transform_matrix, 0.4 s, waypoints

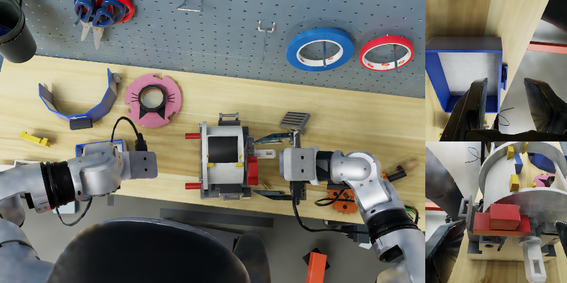R 228 -86 145, -6 88 -46, 98 14 15, 80. L 181 193 60, -5 16 -99, -96 -27 0, 35. Camera 105 -19 811, 23 3 -97, 14 -99 0
right matrix: -0.192 0.980 -0.055 0.228 0.446 0.137 0.885 -0.086 0.874 0.145 -0.463 0.145; gripper: 0.080
left matrix: 0.263 -0.964 -0.046 0.181 -0.950 -0.267 0.160 0.193 -0.166 0.001 -0.986 0.060; gripper: 0.035

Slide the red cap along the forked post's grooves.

right matrix: -0.273 0.962 -0.001 0.237 0.505 0.144 0.851 -0.084 0.819 0.232 -0.525 0.146; gripper: 0.082
left matrix: 0.265 -0.963 -0.046 0.181 -0.950 -0.269 0.161 0.193 -0.167 0.001 -0.986 0.060; gripper: 0.036
